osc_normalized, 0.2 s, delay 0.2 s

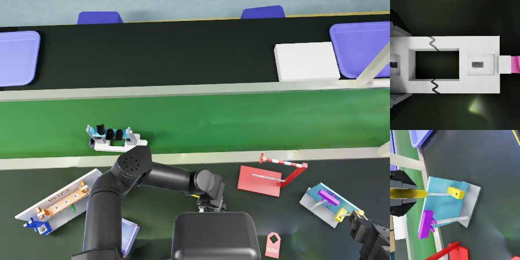R 197 -480 238, 55 -17 -81, 30 95 0, 15. L 253 -18 0, -8 2 -100, 26 96 -1, 80. Camera 76 23 1252, 38 2 -92, 1 -100 -2

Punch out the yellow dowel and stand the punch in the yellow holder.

[0.001, -0.003, -0.012, 0.000, 0.000, 0.000, 1.00, 0.000, 0.000, 0.000, 0.000, 0.000, 0.000, 0.28]
